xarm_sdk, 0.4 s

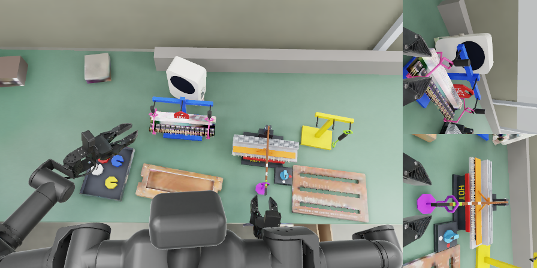R 220 -277 109, 83 -9 -55, -11 -99 0, 47. L 461 224 192, 65 -72 -25, -74 -67 1, 33. Camera 0 -30 1278, 38 -1 -92, 1 -100 1
right.set_servo_cartesian([220.5, -277.0, 109.4, -179.8, -56.8, -6.8])
right.set_gripper_position(372)
left.set_servo_cartesian([461.4, 224.2, 192.0, 177.9, -75.3, -45.7])
left.set_gripper_position(263)

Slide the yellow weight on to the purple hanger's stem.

right.set_servo_cartesian([197.9, -293.6, 126.9, -180.6, -55.9, -5.0])
right.set_gripper_position(374)
left.set_servo_cartesian([378.2, 281.8, 133.8, 177.9, -69.3, -44.2])
left.set_gripper_position(429)
